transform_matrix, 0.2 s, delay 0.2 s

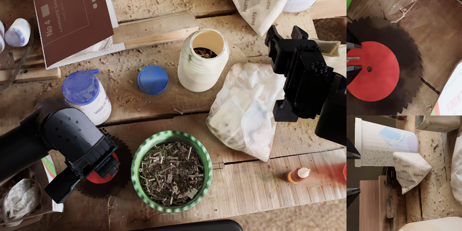R 546 -262 267, 86 -12 -50, 14 99 0, 44. L 328 184 38, 0 0 -100, 77 64 0, 25. Camera 191 23 898, 29 -3 -96, -10 -99 0
right matrix: -0.497 0.136 0.857 0.546 0.070 0.991 -0.116 -0.262 -0.865 0.002 -0.502 0.267; gripper: 0.044
left matrix: -0.637 0.771 -0.004 0.328 0.771 0.637 0.003 0.184 0.005 -0.001 -1.000 0.038; gripper: 0.025

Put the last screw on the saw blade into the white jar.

right matrix: -0.497 0.136 0.857 0.546 0.070 0.991 -0.116 -0.262 -0.865 0.003 -0.502 0.267; gripper: 0.045
left matrix: -0.639 0.769 0.003 0.331 0.769 0.639 0.005 0.185 0.002 0.005 -1.000 0.034; gripper: 0.026
